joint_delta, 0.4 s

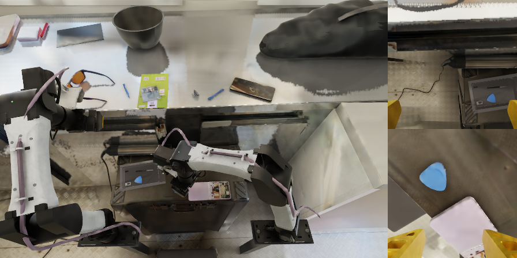R joints 65 116 90 -66 2 9, 159 32 64, 1 -2 -100, 83 -55 2, 51. L joints 14 78 99 -85 5 12, 273 363 304, 45 2 -89, 2 -100 -1, 94. Camera -126 15 859, 56 -1 -83, -1 -100 1

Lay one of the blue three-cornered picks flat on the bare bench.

R513529539491494492499
